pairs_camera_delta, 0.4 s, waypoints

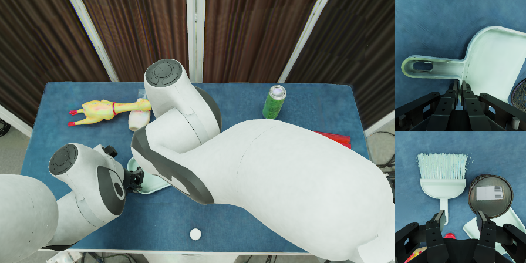R -51 16 801, 3 38 93, -22 91 -36, 48. L -188 174 843, 24 36 90, 77 -64 5, 5. Camera 873, -1 -38 -93

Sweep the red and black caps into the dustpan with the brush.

R: position x=-12 y=-29 z=+43 rotation rx=-0.5 ry=+0.7 rz=-0.2 grip=-1 | L: position x=+0 y=+0 z=+0 rotation rx=+0.0 ry=+0.0 rz=+0.1 grip=-5
